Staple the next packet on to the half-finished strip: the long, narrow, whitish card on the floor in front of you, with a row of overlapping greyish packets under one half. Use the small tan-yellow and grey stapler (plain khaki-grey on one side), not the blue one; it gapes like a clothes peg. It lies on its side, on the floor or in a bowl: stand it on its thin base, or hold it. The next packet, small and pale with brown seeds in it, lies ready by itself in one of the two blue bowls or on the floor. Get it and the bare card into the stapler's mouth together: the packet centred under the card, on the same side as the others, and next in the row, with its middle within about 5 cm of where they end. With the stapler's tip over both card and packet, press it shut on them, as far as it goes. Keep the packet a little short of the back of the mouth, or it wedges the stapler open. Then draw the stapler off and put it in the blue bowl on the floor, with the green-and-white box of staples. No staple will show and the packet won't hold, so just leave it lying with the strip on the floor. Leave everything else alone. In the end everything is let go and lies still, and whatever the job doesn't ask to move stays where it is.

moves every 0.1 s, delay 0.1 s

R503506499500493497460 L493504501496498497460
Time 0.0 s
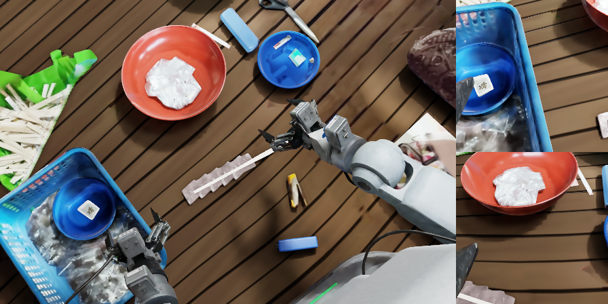C576 R524744338440558555569502573101e644686245 L445742279462557573589500546102e514691145

R505512498500486495460 L486507502493495494460
R509515500500483493460 L480505505493494494462
R509515500499483493463 L481506504492494493482e430499502
R508515500500483493475 L481507504492494493493e390483490
R508516499500484493487e515480544 L481511501489496494500e388477497
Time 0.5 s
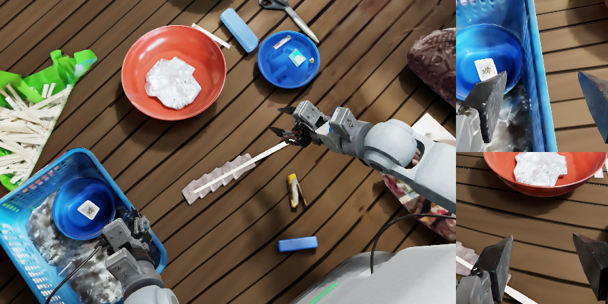C576 R527750336433565536545496589039e651680260 L437745281464570562584495555055e499693151

R508516498500484493500e512479544 L481513501488496493500e409478512
R508516499500483493500 L479509503489496494500
R508516499499483494500 L481508505491495494500
R509516500499483493500 L481508504491495494500
R509516500500483493500 L480508503491495494500e456483526
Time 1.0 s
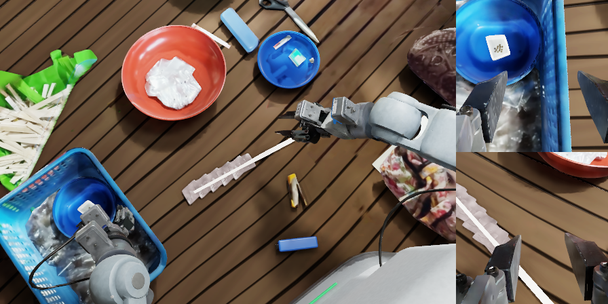C576 R531757334433573515515494599037e654672279 L430752282470584545577494563055e464685158

R508515500500483494500 L478508503491495495500e460482527
R509516500500483493500 L478508503491495495500
R509515501500484493500 L479509503491495494500
R508514501500484494500 L479508503491494494500e470482530
R509515501500484493500 L478508502490494494500e470478531
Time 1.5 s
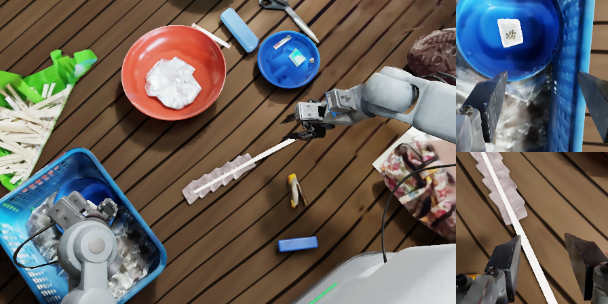C576 R535764332440580495484495599037e650669291 L422756283479593528571495571055e448678171

R506510503500491496500 L483504501494496497500
R504508502500492497500 L484504500495497498500
R505510498499489496500 L489507499494497496500e487488518
R504509500500490496500 L487505502495496496500e484484520
R502505502500495498500 L489502500497498499500
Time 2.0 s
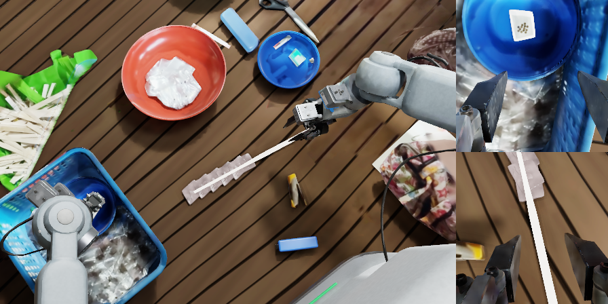C576 R538769332449584484465497594037e645669298 L416759284485597518566497575055e439671181

R502504500500496498500 L490503498497498499500
R502505500500494498500 L493504499496498498500
R501505499499493498500 L492503501496497497500e488485515
R502506500499494497500 L491503501497498497500e487482515
R502506500500494497500 L487503499496498498500
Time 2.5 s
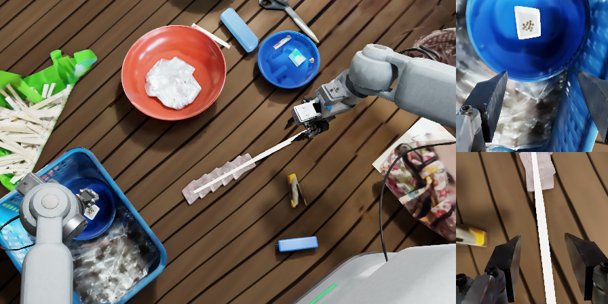C576 R539772331454586478456499590037e642670301 L413760285488599512563498577055e436667187

R501504500500496499500 L491503498497498499500
L497501501
Le495493501
Le495493501
L497499499
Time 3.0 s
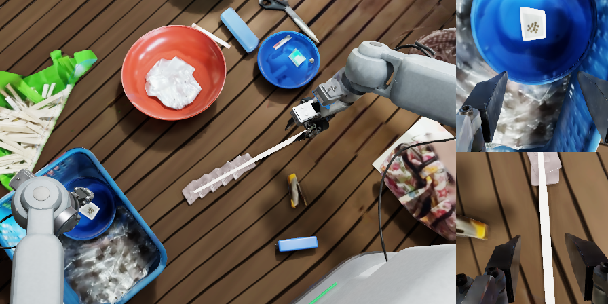C576 R540773332456587477453499588037e640670303 L411761285489599509562499578055e433664190

L498500499
hold
hold
hold
hold
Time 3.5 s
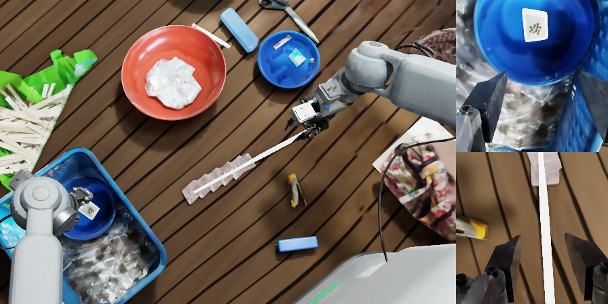C576 R540773332456587477453499588037e640670303 L411761284489599509562500578055e433664191

hold
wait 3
R500510502 L498515501
R501520504 L496529502
R503522504 L498532500
R504522505 L498533499499501500500e499498514
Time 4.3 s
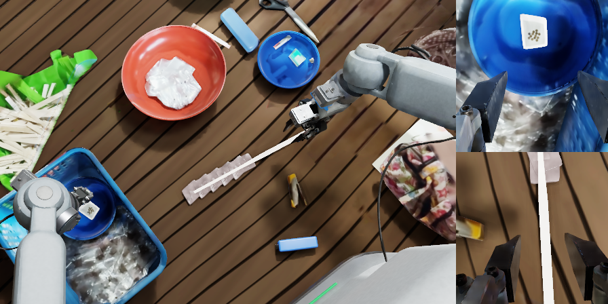C576 R540778332455586476452500588037e637673302 L409769286489599510562499578055e434665193

R503522506 L496533500e498495516
R503521505 L494529498
R503513504 L496517499
R503510503 L498514500
R502510503501499500500 L499515501e498494513
